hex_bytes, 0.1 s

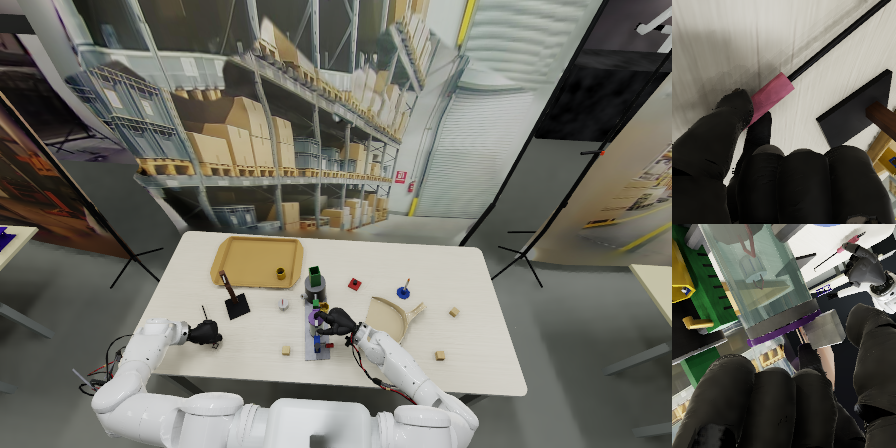R -37 1098 457, -96 20 -22, 27 31 -91, 37, tips 8 -113 206, 12 -161 199, -3 -123 128, 10 -123 116, 29 -121 107. L -467 1238 451, 0 100 -4, 84 2 54, 11, tips 7 136 215, 0 151 199, -14 122 126, 0 125 114, 14 123 106. Camera 1255, 2 75 66, 100 -3 0

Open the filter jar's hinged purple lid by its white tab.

8047FF7F78008008009ED8008008008008008008008008008008008008008008007FD800796800800800F40800800800800800800800800800800800800800800800
